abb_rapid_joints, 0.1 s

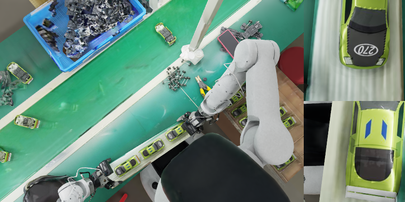R joints -164 52 94 -116 -35 4 -28, 157 -141 21, -8 75 -65, 99 0 -13, 115. L joints 7 -25 44 -88 67 -38 34, 227 262 25, -18 -74 -64, -98 8 19, 114. Camera 244 13 1168, 12 -10 -99, -64 -77 0
T_ROB_R: MoveAbsJ [-164.1,51.8,93.6,-115.8,-34.5,3.7,-27.8], vmax, fine, tool0;
T_ROB_R: g_MoveTo 115.2;
T_ROB_L: MoveAbsJ [7.0,-24.8,43.7,-87.8,67.4,-37.9,34.4], vmax, fine, tool0;
T_ROB_L: g_MoveTo 114.1;

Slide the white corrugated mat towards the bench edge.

T_ROB_R: MoveAbsJ [-164.4,52.1,93.1,-115.8,-34.3,3.0,-27.3], vmax, fine, tool0;
T_ROB_R: g_MoveTo 112.1;
T_ROB_L: MoveAbsJ [7.8,-23.2,44.9,-89.6,67.9,-37.6,33.0], vmax, fine, tool0;
T_ROB_L: g_MoveTo 112.2;
